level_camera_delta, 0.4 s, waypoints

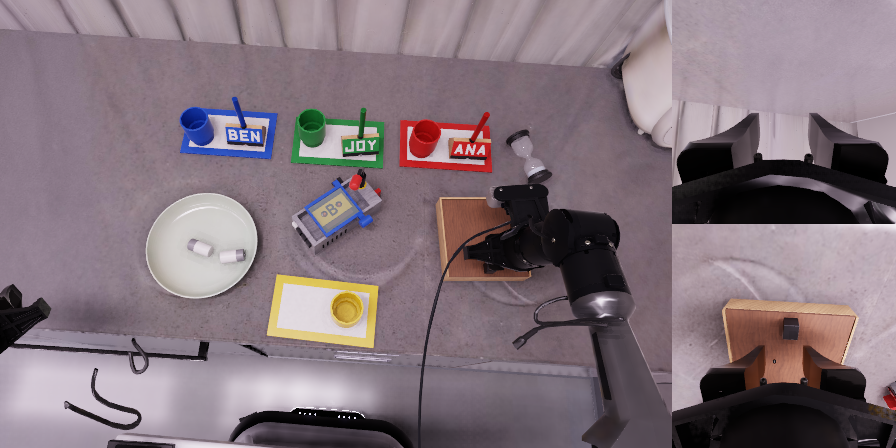R 277 681 204, -1 98 19, -100 0 -6, 36. L -446 570 104, -33 64 69, -91 0 -42, 39. Camera 762, 1 94 35, 100 -1 0

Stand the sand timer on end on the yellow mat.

R551464568518486504501 L500500500500500500501
